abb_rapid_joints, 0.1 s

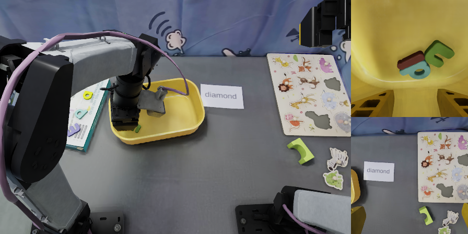R joints -12 76 97 -83 -6 -10, 273 -272 310, 47 0 -88, -1 -100 0, 94. L joints -26 104 65 -59 -11 57, 266 139 39, -4 24 -97, -99 -12 2, 43. Camera -25 33 625, 44 -5 -90, -5 -100 3
T_ROB_R: MoveAbsJ [-12.2,76.5,96.6,-82.9,-5.5,-10.1], vmax, fine, tool0;
T_ROB_R: g_MoveTo 94.4;
T_ROB_L: MoveAbsJ [-25.6,104.3,65.3,-59.4,-11.2,56.8], vmax, fine, tool0;
T_ROB_L: g_MoveTo 42.9;

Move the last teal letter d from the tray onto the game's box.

T_ROB_L: MoveAbsJ [-25.7,105.2,63.1,-55.5,-11.6,56.5], vmax, fine, tool0;
T_ROB_L: g_MoveTo 43.2;
